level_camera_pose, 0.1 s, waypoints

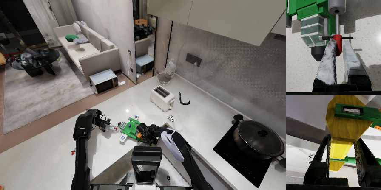R 63 885 391, 15 94 31, -92 2 40, 29. L -231 881 484, 80 60 -2, -40 50 -77, 11. Camera 966, 0 72 70, 100 0 0
R516721348515594531408502540029 L442720371580560498460550423011

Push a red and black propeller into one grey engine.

R516721348515594531408502539017 L442720371580560498461550423007
